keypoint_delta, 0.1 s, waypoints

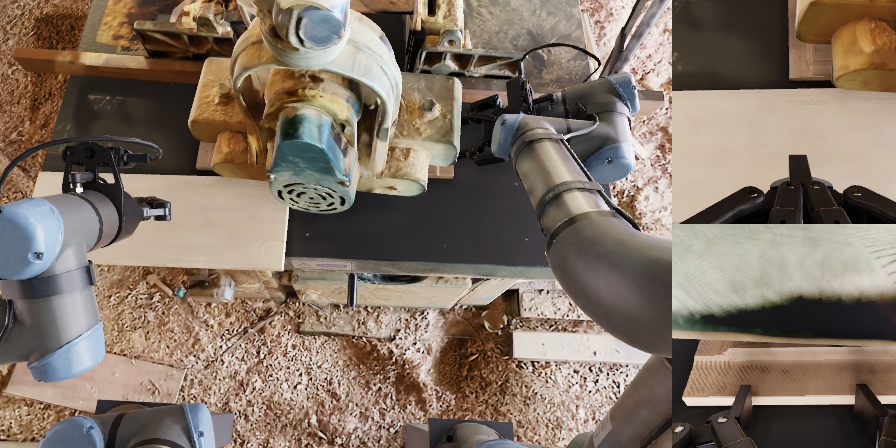R 223 864 507, -84 54 4, 5 1 100, 71. L -319 695 298, 2 87 50, 100 1 -5, 0. Camera 878, -3 94 35, 100 3 0

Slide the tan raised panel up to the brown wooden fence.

R500500500500500505500500496 L496499528501499501501499502
